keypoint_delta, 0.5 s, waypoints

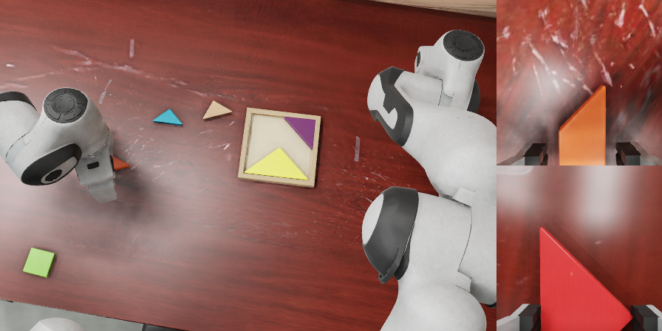R 362 1198 540, -1 100 0, 6 0 100, 67. L -301 1210 433, 0 100 0, 29 0 -96, 50. Camera 1226, 0 94 33, 100 0 0

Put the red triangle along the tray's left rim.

R344452467447499531546500476 L500500500499500504501500496
